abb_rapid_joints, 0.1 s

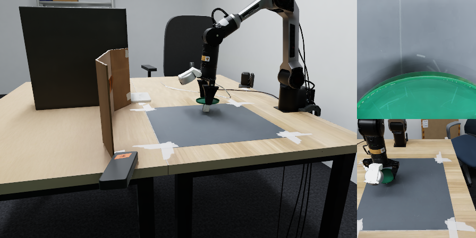R joints -4 99 -61 -2 52 6, 322 -27 54, 5 -1 -100, -9 -100 0, 86. Camera 622 932 300, -19 -93 -31, -98 20 0
MoveAbsJ [-3.8,98.9,-61.2,-1.8,51.8,5.5], vmax, fine, tool0;
g_MoveTo 86.1;

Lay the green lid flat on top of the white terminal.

MoveAbsJ [-3.9,100.3,-61.6,-1.6,50.7,5.1], vmax, fine, tool0;
g_MoveTo 75.5;
